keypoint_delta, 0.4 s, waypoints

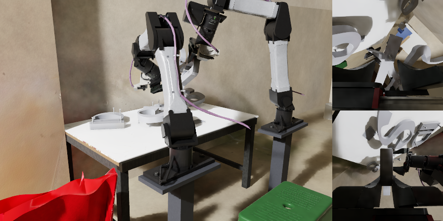R 105 123 1182, -30 93 21, -95 -26 -18, 24. L 49 212 1239, 65 57 50, 2 -67 74, 70. Camera 378, 0 26 96, 100 0 0

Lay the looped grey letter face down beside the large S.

R500500500483495496517505503 L509498502503497501501503494
